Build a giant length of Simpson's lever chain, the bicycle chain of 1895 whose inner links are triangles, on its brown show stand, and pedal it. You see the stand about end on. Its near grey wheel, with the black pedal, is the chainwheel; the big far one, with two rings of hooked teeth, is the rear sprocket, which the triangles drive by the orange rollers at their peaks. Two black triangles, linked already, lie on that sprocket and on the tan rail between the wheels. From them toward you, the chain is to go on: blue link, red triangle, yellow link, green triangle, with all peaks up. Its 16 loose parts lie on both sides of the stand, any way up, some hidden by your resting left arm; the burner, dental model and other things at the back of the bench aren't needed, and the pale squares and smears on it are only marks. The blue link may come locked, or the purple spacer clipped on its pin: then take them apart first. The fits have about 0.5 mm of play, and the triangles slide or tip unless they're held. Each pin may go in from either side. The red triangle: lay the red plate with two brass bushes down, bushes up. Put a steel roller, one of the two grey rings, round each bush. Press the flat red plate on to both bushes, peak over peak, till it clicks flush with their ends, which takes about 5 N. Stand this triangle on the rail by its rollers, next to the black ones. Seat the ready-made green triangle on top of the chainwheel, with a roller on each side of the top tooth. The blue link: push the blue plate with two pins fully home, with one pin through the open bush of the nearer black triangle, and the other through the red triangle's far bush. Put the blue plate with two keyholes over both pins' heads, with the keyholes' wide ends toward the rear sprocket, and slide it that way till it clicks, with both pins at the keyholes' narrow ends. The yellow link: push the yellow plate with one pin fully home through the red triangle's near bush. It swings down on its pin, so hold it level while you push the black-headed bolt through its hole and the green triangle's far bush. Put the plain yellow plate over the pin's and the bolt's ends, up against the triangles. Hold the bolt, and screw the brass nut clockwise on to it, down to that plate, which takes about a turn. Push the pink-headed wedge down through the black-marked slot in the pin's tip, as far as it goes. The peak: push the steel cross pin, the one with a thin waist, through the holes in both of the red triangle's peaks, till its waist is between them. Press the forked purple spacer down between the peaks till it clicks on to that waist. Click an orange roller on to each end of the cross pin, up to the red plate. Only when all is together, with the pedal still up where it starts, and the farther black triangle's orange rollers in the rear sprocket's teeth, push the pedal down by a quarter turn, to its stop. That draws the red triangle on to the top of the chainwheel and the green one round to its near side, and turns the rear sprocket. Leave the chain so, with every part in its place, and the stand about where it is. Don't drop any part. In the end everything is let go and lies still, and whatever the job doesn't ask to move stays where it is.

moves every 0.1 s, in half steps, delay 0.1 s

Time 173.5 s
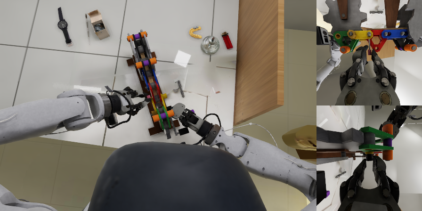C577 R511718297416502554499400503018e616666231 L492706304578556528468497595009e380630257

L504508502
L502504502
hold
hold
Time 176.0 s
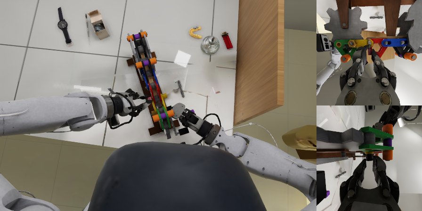C577 R511718297416502554499400503018e616666231 L493712304577557528468497595009e388624265

L498512500
L498508500
L498504500e508494506
L498504500e506492506
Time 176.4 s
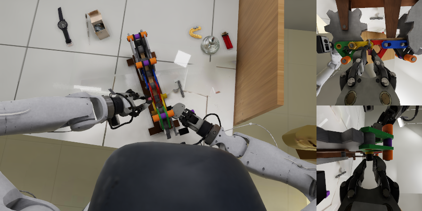C577 R511718297416502554499400503018e616666231 L493713304577557528468497595009e388624266

L498504500
hold
hold
R500500500500500500514 L498502500498500502514
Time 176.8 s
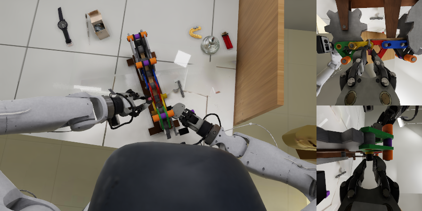C577 R511718297416502554499400503018e616666231 L493713304577557528468497595009e389623267

R500500500500500500512 L498502500498500502510
R500500500500500500510 L502500500500500500506
L504496500
hold
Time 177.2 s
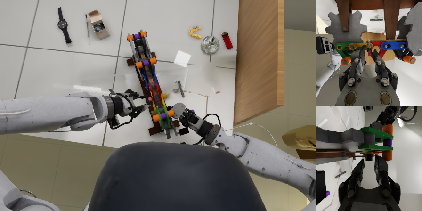C577 R511718297416502554499400503029e616666231 L492714304577558528468497595018e388623266

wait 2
R512500503 L488488495
R524500507 L474478491
R537500514 L465476490
R543502516 L465474490
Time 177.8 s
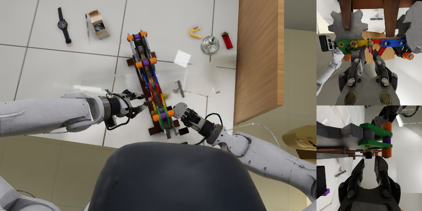C577 R514718298416502554499400503029e617665230 L488711302577558527469497595018e386622263

R539502516 L478484495
R531502514 L492494500
R518500507
R508500504
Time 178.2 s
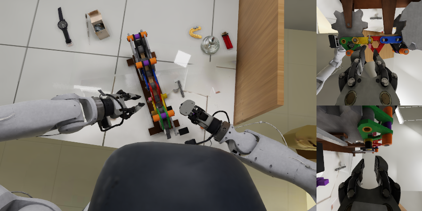C577 R520718300416502554499400503029e618663229 L486709302577558527468497595018e382621259

hold
hold
hold
L486506501502504504518
L470512502502510508518
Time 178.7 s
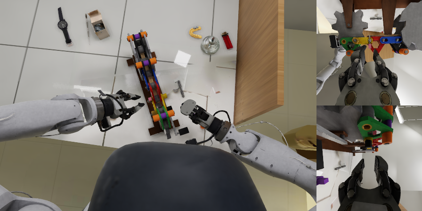C577 R520718300416502554499400503029e618663229 L485709301577559526470497595024e382620258

L431526510505520516512
L401534515511530525500
L377542521512534531500
L369546521512538533500
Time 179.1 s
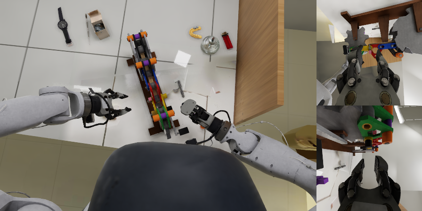C577 R520718300416502554499400503029e618663229 L468716301571569513493489599036e380618255

L365548521514538535500
L365548519514540535500
L365546517512540535500
L365548519512540537500
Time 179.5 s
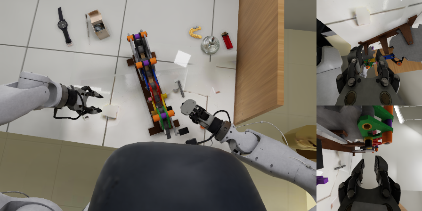C577 R520718300416502554499400503029e618663229 L440726304554584501527482595036e380616254

L367548517512542537500
L367548513510542535500
L365548511510540535500
L363550510510542537500
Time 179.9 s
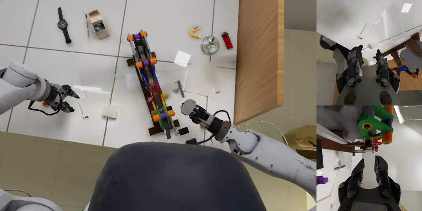C577 R520718300416502554499400503029e618663229 L413736307530595497559484579036e382616258

L371546509510540535500e509516517
L379544507508538533500e505522512
L404536505507530524500
L422530504505524520500
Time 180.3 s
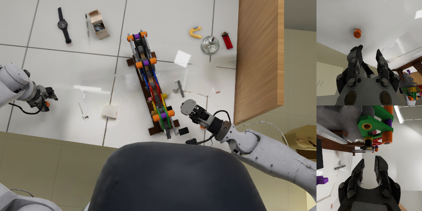C577 R520718300416502554499400503029e618663229 L389744308507600498580495559036e384618261

L448520503503516514500
L466514502502510508500
L486506501502504504500
L494502500
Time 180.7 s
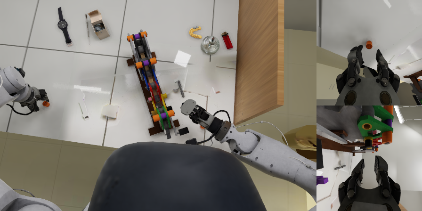C577 R520718300416502554499400503029e618663229 L381747309500600500585500553036e385620263

hold
hold
hold
L500514500
L500526500
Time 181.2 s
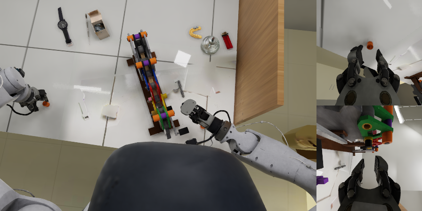C577 R520718300416502554499400503029e618663229 L381748309500600500585500553036e386621263

L502522500
L502518500
L502520502
L502520500
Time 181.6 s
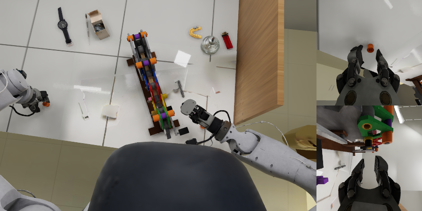C577 R520718300416502554499400503029e618663229 L381753309500600500585500553036e387623265

L502516502
L502514502e517508517
L502514502e517508517
L498514500
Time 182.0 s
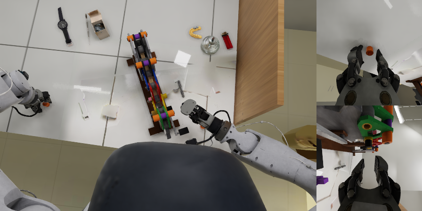C577 R520718300416502554499400503029e618663229 L381755309500600500585500553036e388625267

L500512500
L502510500
L504506502
hold
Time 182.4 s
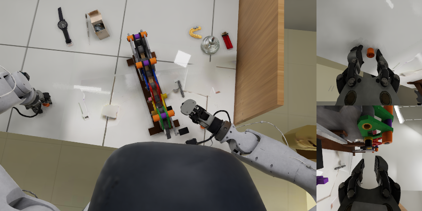C577 R520718300416502554499400503029e618663229 L381757308500600500585500553036e390627268

L502500504500502500463
L502500502500502500463
L502500502500500500476
L502500500500500500478
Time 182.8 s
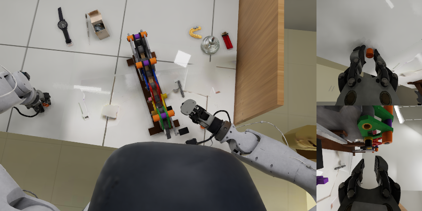C577 R520718300416502554499400503029e618663229 L381757309500600500585500552023e389626267

L502500500500500500478
L500500500500500500478
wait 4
L502480500502502498490
L502462498504504496490
L500450496511508491490
L502446492517510487490
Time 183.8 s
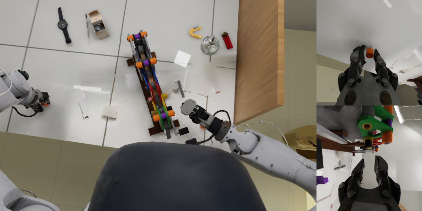C577 R520718300416502554499400503029e618663229 L382751309503600504587496549023e386622263

L511446487527518481490
L521448485538524474490
L545452484540524470490
L567454488540524470490
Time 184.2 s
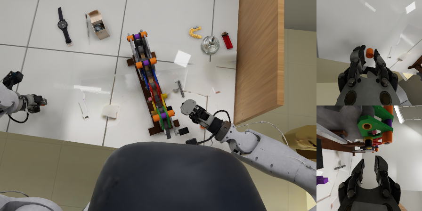C577 R520718300416502554499400503029e618663229 L386741306521595525591472530023e376616248

L600450496542528468490
L618450499542530468490e475516439
L632452501542530468490e481530451
L640456504542528468490
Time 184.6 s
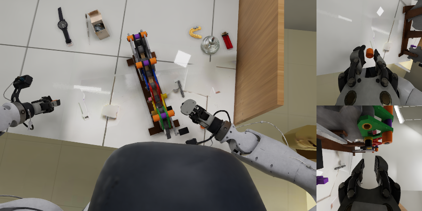C577 R520718300416502554499400503029e618663229 L409731306548576544585448497023e370621233

L642458502540528470490
L642456504540528470490
L642452508540526468490
L643446514540524466490e527646445
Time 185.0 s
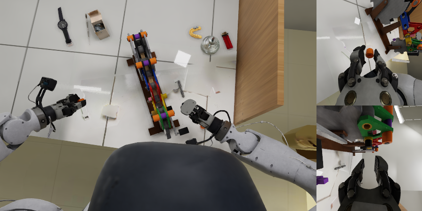C577 R520718300416502554499400503029e618663229 L437724306571551549570438464023e369641221

L644446512540526468490
L642452510540528470490
L636454510540526470490
L632456509538524470490
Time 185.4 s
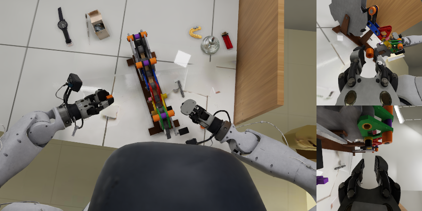C577 R520718300416502554499400503029e618663229 L465714307588521543546441434023e378666216

L608464508529520476490
L588470507523516481490
L556480507517510489490
L538488504510508493490
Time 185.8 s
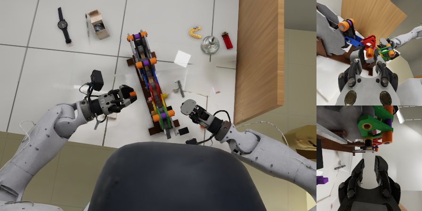C577 R520718300416502554499400503029e618663229 L483708308594502534530449419023e388679220

L518494503504504496490
L508498500
hold
hold
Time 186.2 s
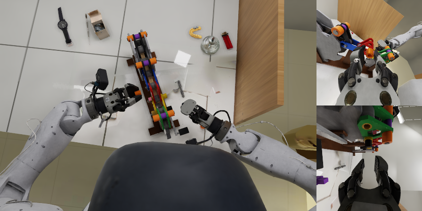C577 R520718300416502554499400503029e618663228 L485708308595500532528451418023e391681222

R504502502494506504500
R506504504486512507500
R508510504471522514500
R510512505463530520500
R512514503459534524500
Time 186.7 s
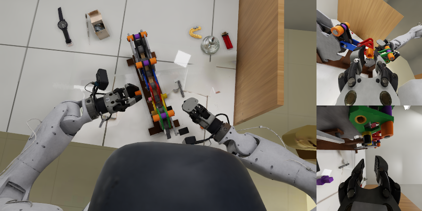C577 R523719303425506566510402520029e619664227 L485708308595500532528450418023e391682222

R512514505459534524500
R510512505459532524500
R510512505459532524500
R510512505459534524500
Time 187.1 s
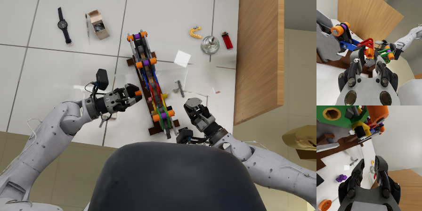C577 R526722305442517580534416542029e619665225 L485708308595500532528450418023e391682222

R510512505459534524500
R508510504461532524500
R508508506461532524500
R506510506459534524500
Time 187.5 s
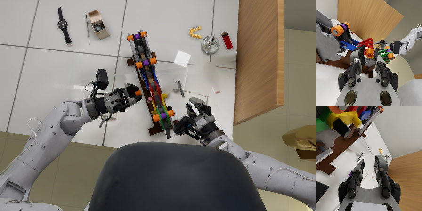C577 R530725307459534585558438553029e618666224 L485708308595500532528450418023e391682222

R506510508461534524500
R502514508461532524500
R503516510461532524500
R499522512461534524500
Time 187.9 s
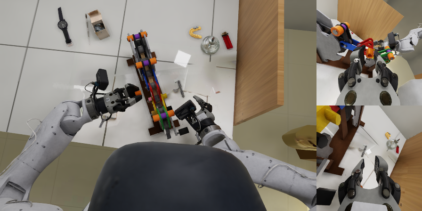C577 R532729309473554580580466550029e616669226 L485708308595500532528450418023e391682222

R499528514461534524500
R489542515463530522500
R485552519467528518500
R477562517475522515500
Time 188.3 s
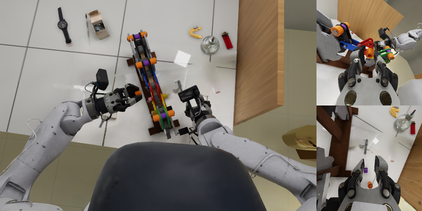C577 R532738312481571568593491536029e610674230 L485708308595500532528450418023e391682222

R473564517481516511500
R479552509486510507500
R484532505490506505500
R492514502496504504500
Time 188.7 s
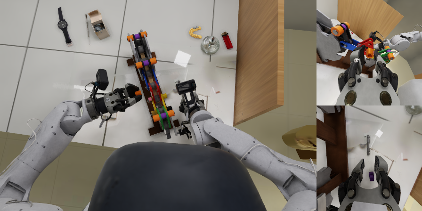C577 R528747315482576562596499528029e604679233 L485708308595500532528450418023e391682222

R494506500e492512494
R496504498
R496504496
R498502496
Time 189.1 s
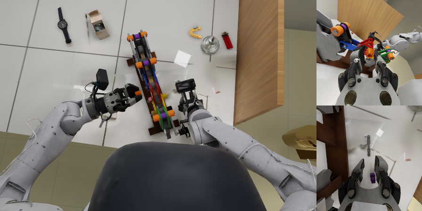C577 R528748315482576562596500527029e602681233 L485708308595500532528450418023e391682222

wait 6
R498510508
R495520516
R495516514
R495514512
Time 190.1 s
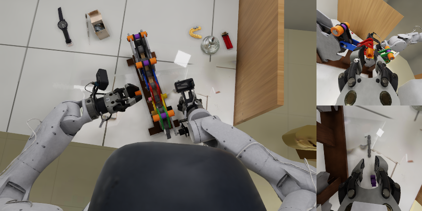C577 R527750316482576562596500527029e601682233 L485708308595500532528450418023e391682222

R495516512
R497516512
R497512510
R497510510
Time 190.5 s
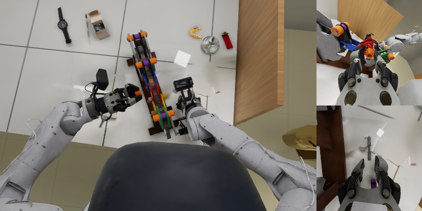C577 R527753319482576562596500528029e599683234 L485708308595500532528450418023e391682222

R498510508
R498510508
R498508506
R498506506e490510495
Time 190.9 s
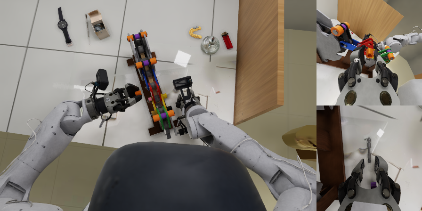C577 R526755320482576562596500528029e597684234 L485708308595500532528450418023e391682222

R498506504e490510493
R498506502
R500502500
R500500500500500500471
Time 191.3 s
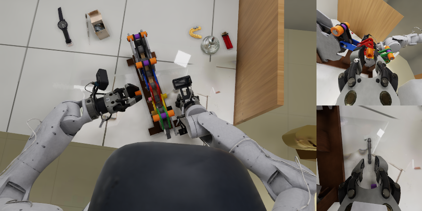C577 R526756321482576562596500527029e596685234 L485708308595500532528450418023e391682222

R502500500500500500471
R502500500500500500483
R502500500500500500492
R500500500500500500492
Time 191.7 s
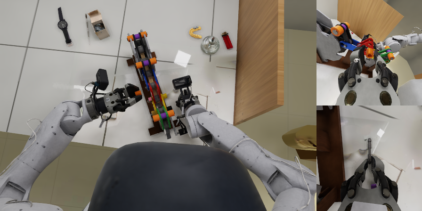C577 R526756321482576562596501527009e596684235 L485708308595500532528450418023e391682222

R500500500500500500492
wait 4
Re509480523
Re514460543
Re515448553
R504500502e511444555
R508500502e507438558
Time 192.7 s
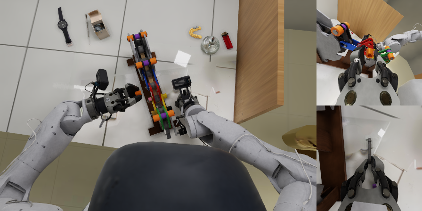C577 R524756320480576561596502528009e598677242 L485708308595500532528450418023e391682222

R514500505e503430562
R516500505e496426564
R520500507e490422566
R522500507500504496492e484418567
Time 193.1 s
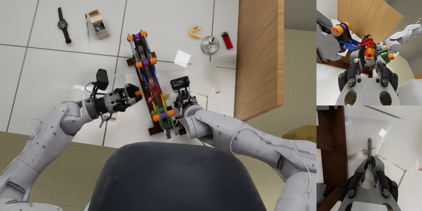C577 R523756320479576561596502529009e597669250 L485708308595500532528450418023e391682222

R522500507500504496492e474410571
R524500507502504496492e466404572
R528500508502504494492e458400574
R535500510502506492492e452400569
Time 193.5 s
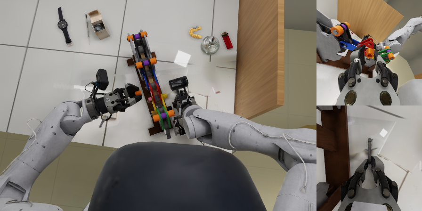C577 R521756319477576560595504530009e595662257 L485708308595500532528450418023e391682222

R543500512502508492492
R549500515503508490492
R549500515502510492492e476442535
R547500515502510492492e476444533
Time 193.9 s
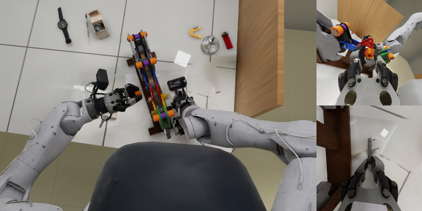C577 R520756319477577560595504531009e592657261 L485708308595500532528450418023e391682222

R547500515504508492492
R551500517504510492492
R553500517502512492492
R553500517502512492492
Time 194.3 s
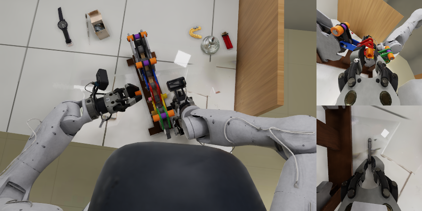C577 R521755319478576561595503531009e590653263 L485708308595500532528450418023e391682222

R541502510500508494492
R528504504498506496492
R516502501
R508502500
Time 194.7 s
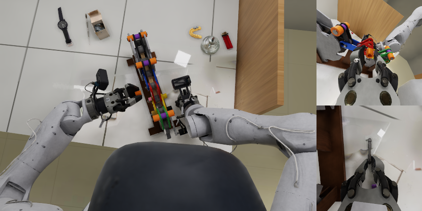C577 R525756321481577562596501528009e590651264 L485708308595500532528450418023e391682222

R504502500
hold
hold
hold
